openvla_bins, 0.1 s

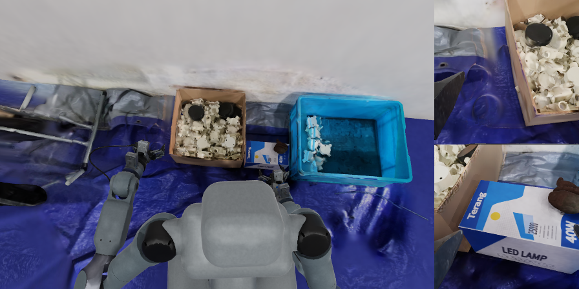R 261 110 1349, -13 -59 80, 98 -17 3, 101. L -292 -13 1254, 19 -55 81, 98 19 -10, 101. Camera 1552, -1 -30 -96

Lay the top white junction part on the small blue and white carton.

122 124 130 124 128 121 193 128 128 128 128 128 128 255
